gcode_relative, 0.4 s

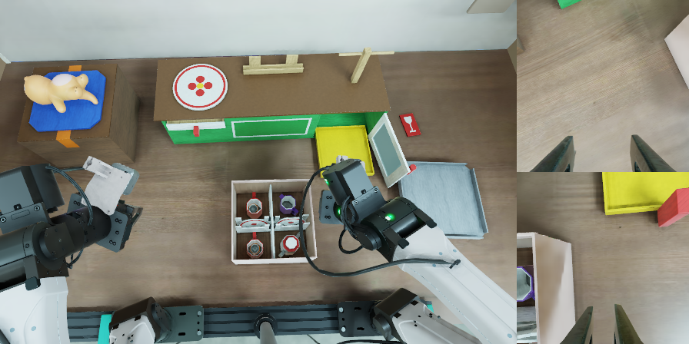R 244 -149 126, 42 3 -91, -7 -100 -6, 9. L 212 262 231, 46 -20 -87, -40 -92 0, 34. Camera 68 28 791, 35 -1 -94, -3 -100 0

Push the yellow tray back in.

T1 G91 G1 X23.0 Y-39.4 Z-30.3 A-1.1 B-9.1 C0.9 S8.9
T2 G91 G1 X0.0 Y0.0 Z0.0 A0.0 B0.0 C0.0 S34.2
